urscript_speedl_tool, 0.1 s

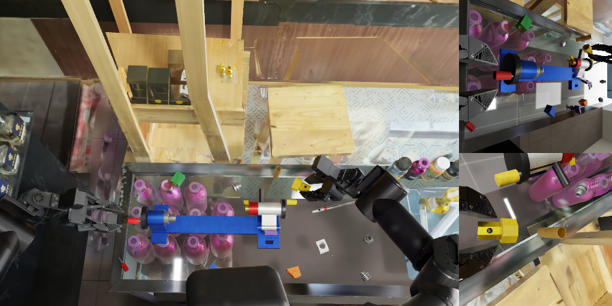R 280 1315 427, -46 86 22, 44 1 90, 41. L -304 1199 292, 71 70 0, -1 0 -100, 37. Camera 1342, 2 92 39, 100 -2 0

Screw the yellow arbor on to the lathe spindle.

speedl(in_tool([-0.002, 0.000, -0.007, 0.00, 0.00, 0.00]), a=5) # right
rq_move(164) # right
speedl(in_tool([0.000, 0.000, 0.000, 0.00, 0.00, 0.00]), a=5) # left
rq_move(167) # left
